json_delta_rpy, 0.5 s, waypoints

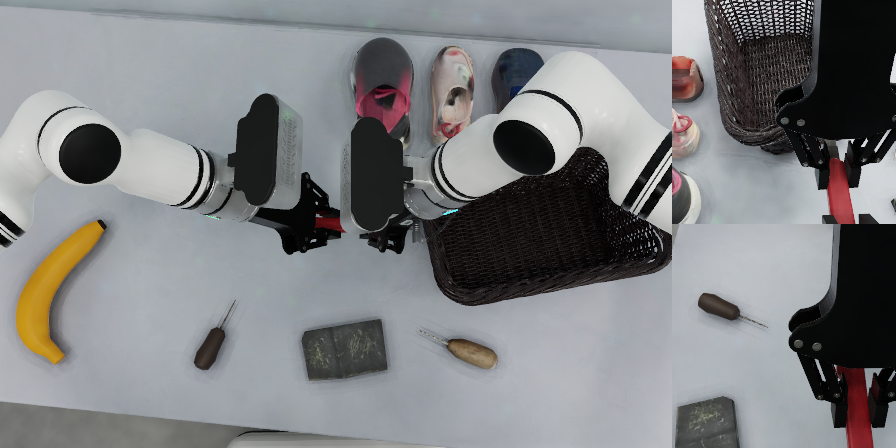R 362 -19 149, 0 37 -93, 100 2 1, 16. L 361 28 154, 2 -59 -81, -100 0 -2, 18. Camera 169 -3 879, 26 3 -97, 3 -100 -3

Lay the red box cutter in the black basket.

{"right": {"position": {"x": 0.3, "y": -4.2, "z": -0.1}, "grip": 0.00}, "left": {"position": {"x": -1.5, "y": 4.0, "z": 5.4}, "grip": 0.62}}
